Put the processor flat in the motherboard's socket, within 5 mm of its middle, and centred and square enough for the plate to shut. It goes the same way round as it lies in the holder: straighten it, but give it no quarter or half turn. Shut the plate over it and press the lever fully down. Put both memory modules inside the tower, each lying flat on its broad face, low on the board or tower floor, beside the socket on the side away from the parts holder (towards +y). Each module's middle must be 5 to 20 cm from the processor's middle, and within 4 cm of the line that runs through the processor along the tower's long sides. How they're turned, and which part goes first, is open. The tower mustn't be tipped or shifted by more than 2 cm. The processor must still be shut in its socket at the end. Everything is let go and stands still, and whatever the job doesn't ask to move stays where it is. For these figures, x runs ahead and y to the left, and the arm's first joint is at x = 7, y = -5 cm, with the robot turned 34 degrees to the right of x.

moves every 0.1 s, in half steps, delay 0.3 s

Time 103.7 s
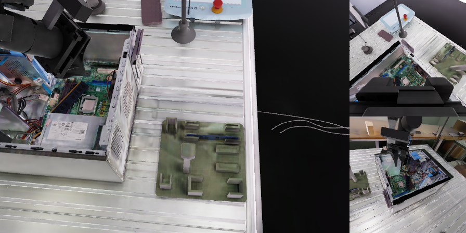C563 R450618333542580543563509423028

R575482478514528497500
R576482484516528496500
R578482488518526495500
R592482487519530494500
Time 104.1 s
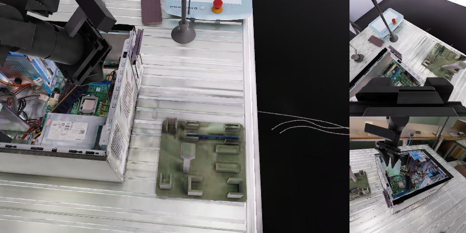C563 R460617329547580538554508416028

R582484490518526492500
R584486494518526492500
R586490497517526493500
R597492493517530493500
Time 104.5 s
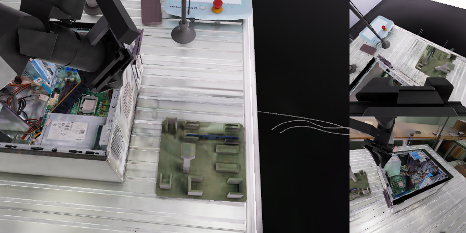C563 R471617324552578534544510411028

R585492496515526494500
R587486495517528493500
R589482495518528492500
R602482493519532489500
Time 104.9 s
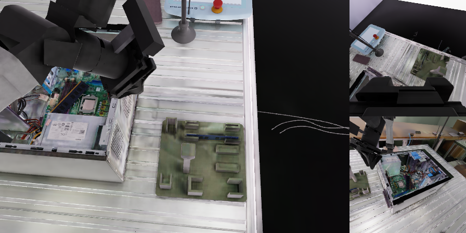C563 R483618321557577529532511406028

R587486492517526490500
R587492492517528490500
R590494493517530490500
R602494490519534489500
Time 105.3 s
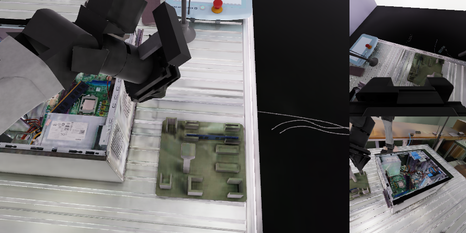C563 R494617318562575524521513403028

R586494493517528490500
R581510489514530492500
R580522491514530492500
R578524495514528492500
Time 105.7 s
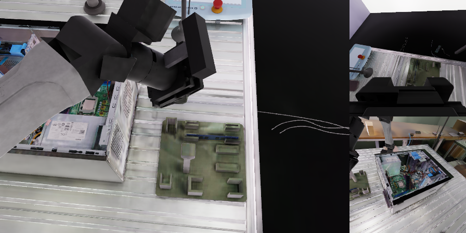C563 R504619316566573518510515402028

R571542492505522502500
R564554491499516507500
R548538496501510506500
R529556490495508512500
